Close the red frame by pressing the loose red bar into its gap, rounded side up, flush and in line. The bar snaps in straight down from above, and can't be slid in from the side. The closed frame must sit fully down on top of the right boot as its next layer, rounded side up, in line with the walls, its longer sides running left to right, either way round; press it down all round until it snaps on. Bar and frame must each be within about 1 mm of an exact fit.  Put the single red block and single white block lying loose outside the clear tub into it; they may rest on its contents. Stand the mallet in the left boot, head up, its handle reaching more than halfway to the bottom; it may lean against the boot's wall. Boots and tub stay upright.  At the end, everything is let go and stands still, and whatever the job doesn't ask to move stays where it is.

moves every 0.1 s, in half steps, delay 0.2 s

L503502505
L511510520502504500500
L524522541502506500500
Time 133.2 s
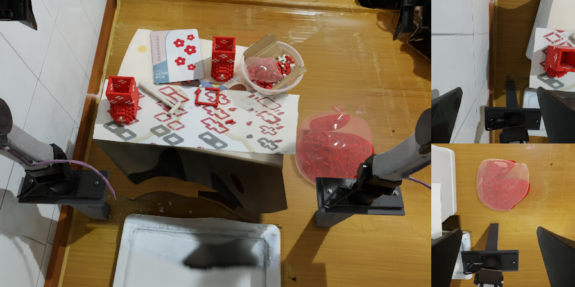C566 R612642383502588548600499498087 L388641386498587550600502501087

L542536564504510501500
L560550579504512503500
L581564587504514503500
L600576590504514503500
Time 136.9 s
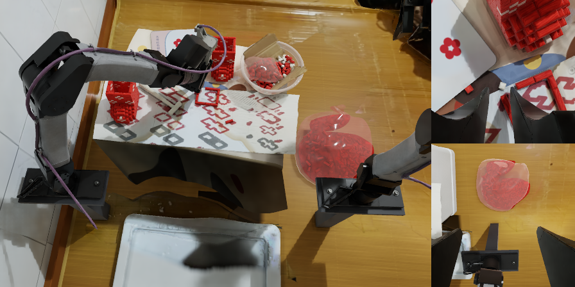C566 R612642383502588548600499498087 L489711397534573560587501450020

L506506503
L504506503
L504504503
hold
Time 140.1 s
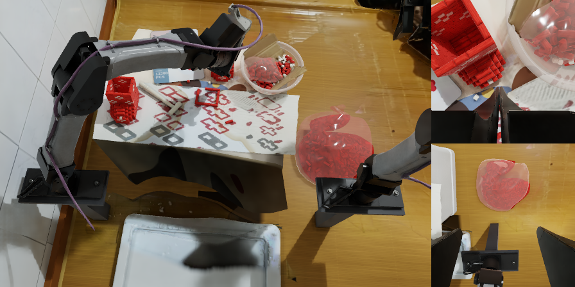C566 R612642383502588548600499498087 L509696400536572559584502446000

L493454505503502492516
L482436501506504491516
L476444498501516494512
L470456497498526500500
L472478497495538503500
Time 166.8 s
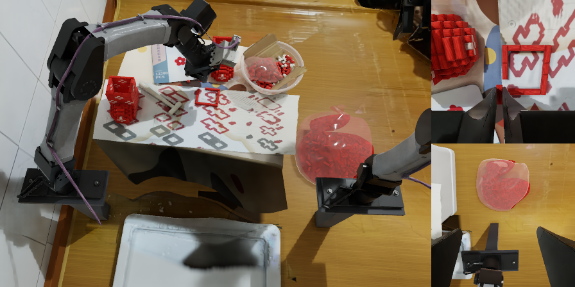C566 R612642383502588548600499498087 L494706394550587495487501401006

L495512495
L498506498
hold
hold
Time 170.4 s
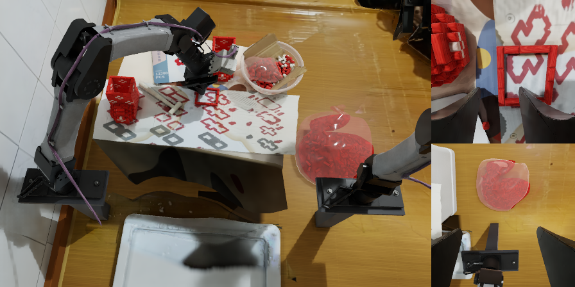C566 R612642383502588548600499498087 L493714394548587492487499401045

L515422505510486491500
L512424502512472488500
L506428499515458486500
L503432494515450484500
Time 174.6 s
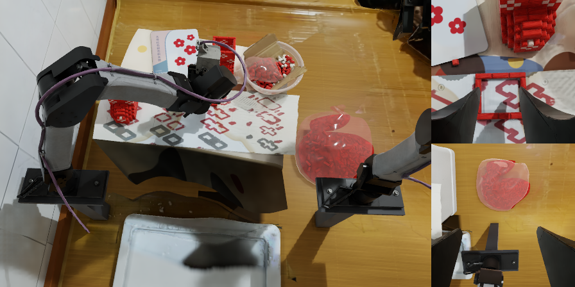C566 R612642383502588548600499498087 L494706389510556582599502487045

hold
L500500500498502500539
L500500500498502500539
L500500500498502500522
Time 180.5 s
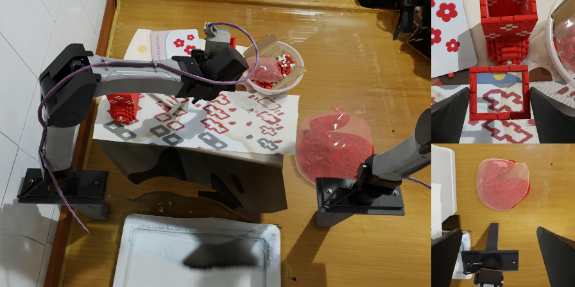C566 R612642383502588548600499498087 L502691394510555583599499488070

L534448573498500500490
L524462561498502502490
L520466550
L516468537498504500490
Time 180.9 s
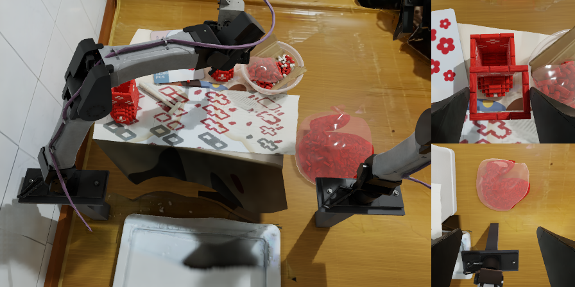C566 R612642383502588548600499498087 L509681406507555583600500492070

L509478530
L505488527498502498490
L500494526
L500494526
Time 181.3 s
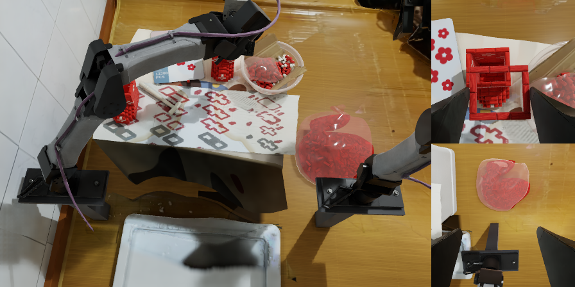C566 R612642383502588548600499498087 L511680411506556583600501492070

L500492526
L502490527500500498490
L504488527
L503484521
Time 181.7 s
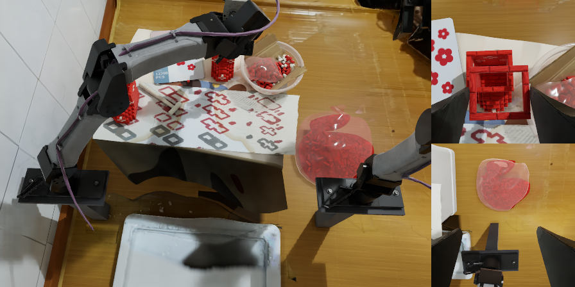C566 R612642383502588548600499498087 L510683413505557582600503493070

L497482516
L497478516
L498476514
L498476514
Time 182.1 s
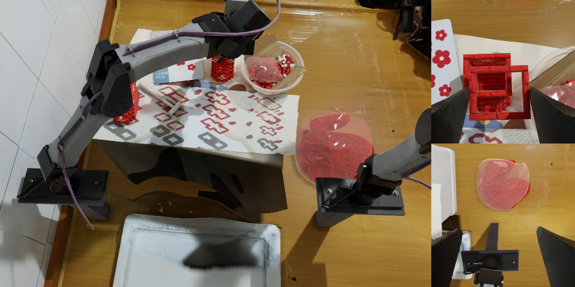C566 R612642383502588548600499498087 L511684414504557582600503493070

L498476514
L498482512
L499490506
L502494500
L502498498
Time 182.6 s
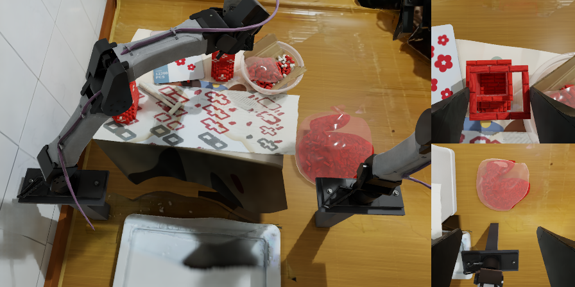C566 R612642383502588548600499498087 L511681416505556583600501493070

hold
hold
hold
L497504504
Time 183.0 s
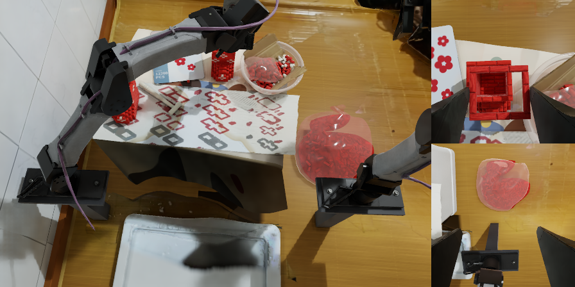C566 R612642383502588548600499498087 L511681416506557582600501492070

L493508507
L488512510
L482518511
L476518510
L478510510
L478502508
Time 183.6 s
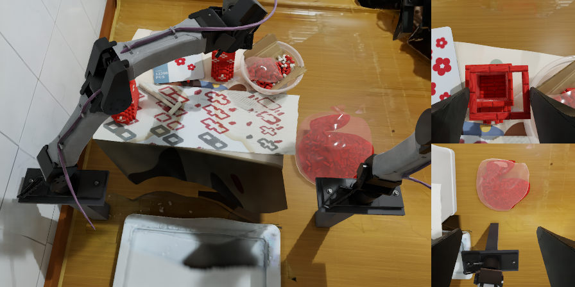C566 R612642383502588548600499498087 L510683418506556582600501493070

L479496506
L483490503
L486484500
L490480496
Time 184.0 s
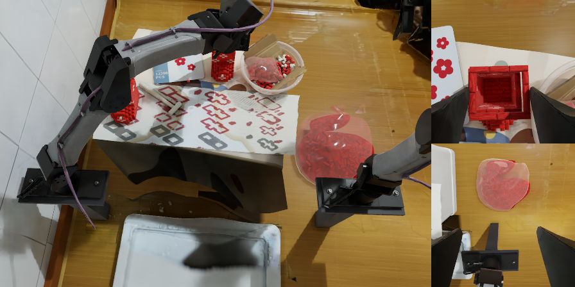C566 R612642383502588548600499498087 L508687420505557582600503493070

L491482494
L490480496
L489484496
L489486494
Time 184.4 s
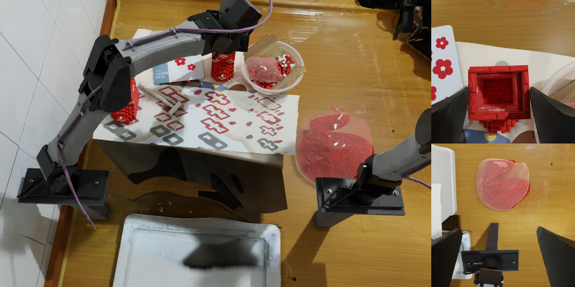C566 R612642383502588548600499498087 L508689420505557582600502492070

L487484494
L487484494
L489484494
L489484494
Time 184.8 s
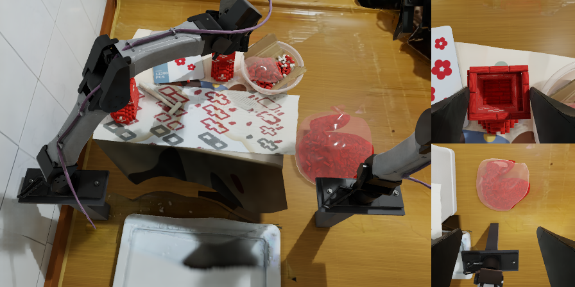C566 R612642383502588548600499498087 L508689420505557582600502492070

L489484494
L490484496
L494486499
L498488502
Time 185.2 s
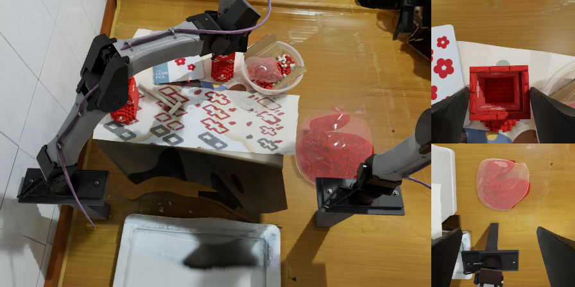C566 R612642383502588548600499498087 L507688420505557582600502492069

L500492502
L500494500
hold
hold
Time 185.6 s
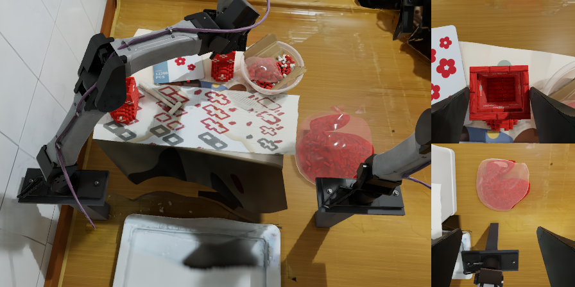C566 R612642383502588548600499498087 L507687420505557582600502492069

hold
hold
hold
L500504500
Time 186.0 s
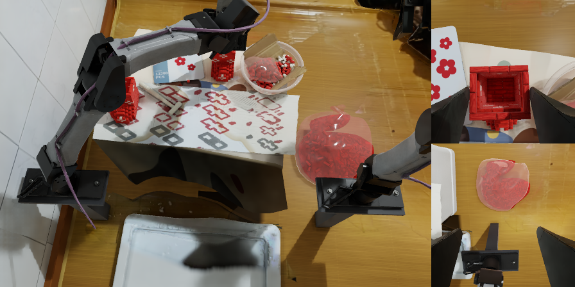C566 R612642383502588548600499498087 L507687420505557582600501492069

L500508502
L500510502
L500510502
L500512502
L498514502
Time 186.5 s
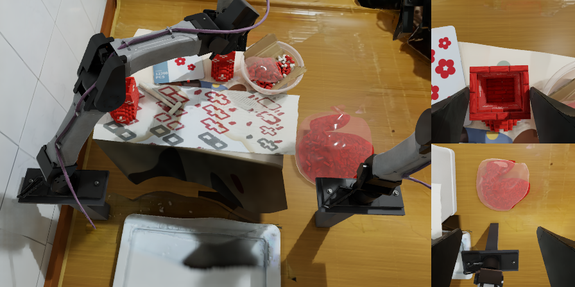C566 R612642383502588548600499498087 L507687420506556582600501492069

L498514500
L498514500
L500512500
L500514500
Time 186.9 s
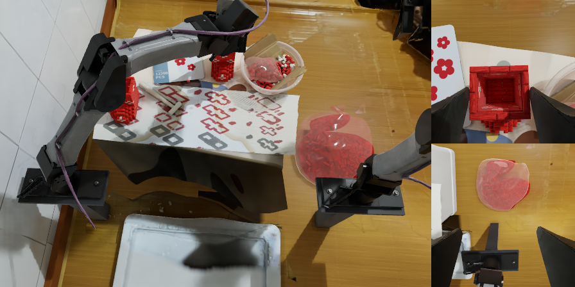C566 R612642383502588548600499498087 L507689420506556582600501493069

L500514500
L498514500
L498514500
L498514500
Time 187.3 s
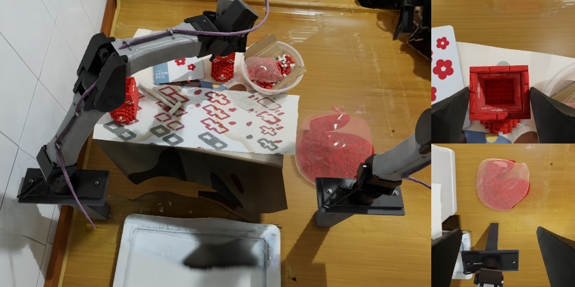C566 R612642383502588548600499498087 L507689420506556583600500493069

L498514500
L498514500
L498512500
L500512500
L498512500
L500512500
L500512500
L500510500
L500510500
L500510500
L500510500
L500510500
L500510500
L500510500
L500508500
L500508500
L500508500
L500508498
L500504498
L500500500
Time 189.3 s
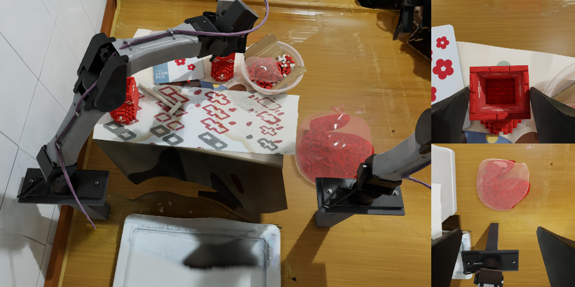C566 R612642383502588548600499498087 L507690420506556582600501492069

hold
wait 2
L500490500500500500518
L500482500500500500518
L500480500500500500513
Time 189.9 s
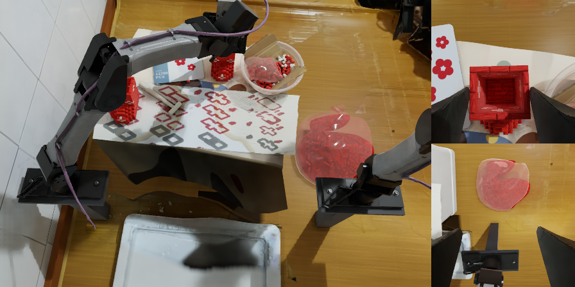C566 R612642383502588548600499498087 L507690420506556582600501492072

L508472503
L514440511508500489500
L520410514511500486500
L497412495508500489500
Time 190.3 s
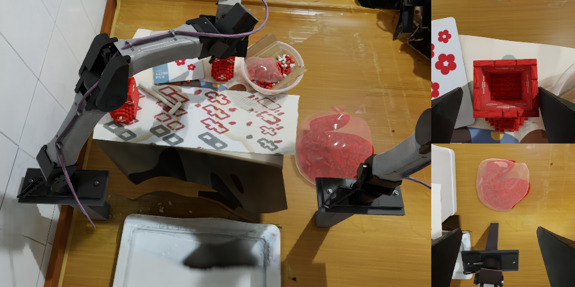C566 R612642383502588548600499498087 L505693419504559580600505492086

L470428475505498493500
L461442469505498497500
L455444464505494493500
L454454460504492489500
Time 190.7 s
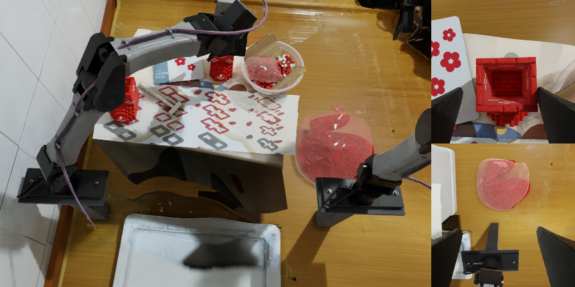C566 R612642383502588548600499498087 L503691417503561579599507492086

L456464458504490489500
L458474458502486486500
L458482458500484486500
L462482463501482484500
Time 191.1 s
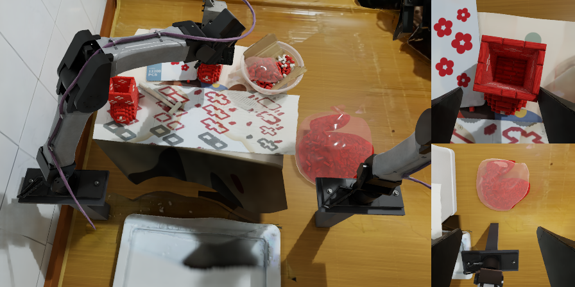C566 R612642383502588548600499498087 L493695410498565576600509495086

L465486468501480484500
L470488473500480486500
L476486476500482486500
L483480481503484484500
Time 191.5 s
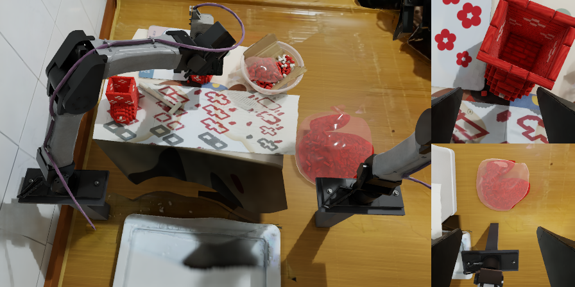C566 R612642383502588548600499498087 L486701404493569572600508502086

L492468488505488485500
L495468495506490487500
L496472499506492489500
L496476501506492491500
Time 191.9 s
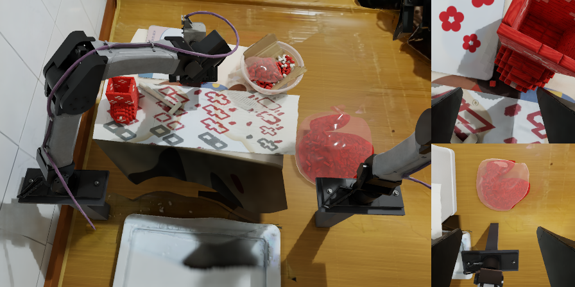C566 R612642383502588548600499498087 L482705401489571569599507508086

L495476503506494491500
L497478506506494491500
L495482507506492491500
L498480510506492489500
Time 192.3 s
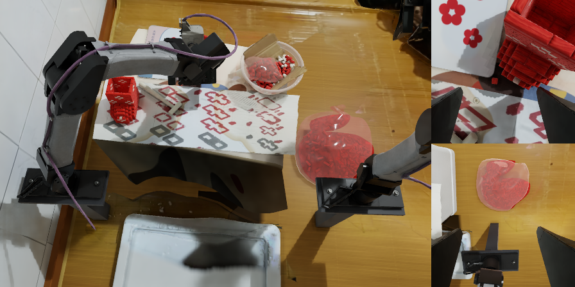C566 R612642383502588548600499498087 L481707400488573568599507510086

L500478510506494491500
L500474510508494491500
L502472511507496493500
L502472511507496493500
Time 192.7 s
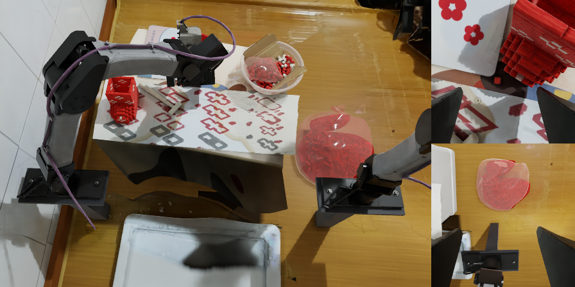C566 R612642383502588548600499498087 L480709399488574567599506512086

L504470511507496493500
L504472511509496493500
L504472511509496493500
L503472509507498493500
L501474508507498495500
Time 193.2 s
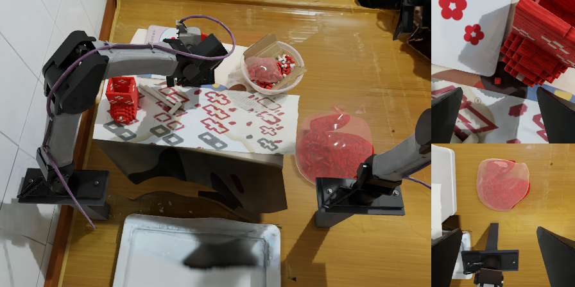C566 R612642383502588548600499498087 L480709400488574567599505513086

L501476506507498497500
L502486502
L502496500
L502498498
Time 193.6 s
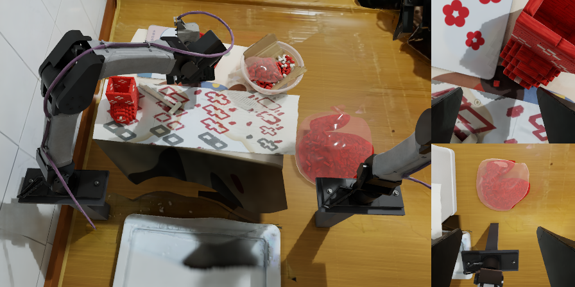C566 R612642383502588548600499498087 L480706401489572569599502514086

L505498497
L505500497
L505500497
L502500498
L502498498500502500460
L502500500500502500460
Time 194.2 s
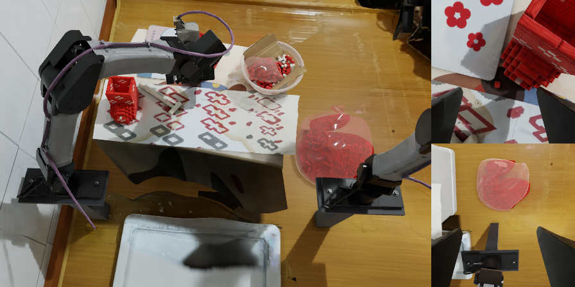C566 R612642383502588548600499498087 L480706401488571569599502515086

L502500500500502500460
L500500500500500500471
L500500498498500500479
L500500498498500500493
